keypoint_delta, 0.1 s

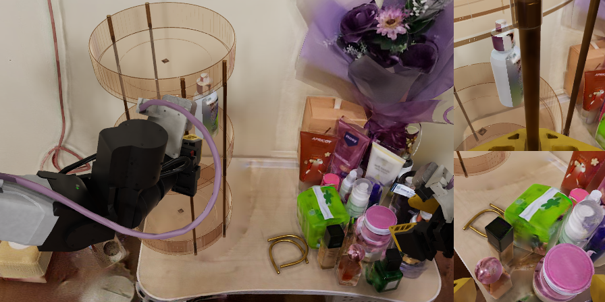R 297 613 477, -62 53 58, 65 -8 76, 67. L -59 475 515, 35 24 91, 93 1 -36, 5. Camera 806, 0 69 72, 100 0 0

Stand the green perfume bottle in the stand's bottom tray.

R508524471487490484490506494 L500505500495505500504505496
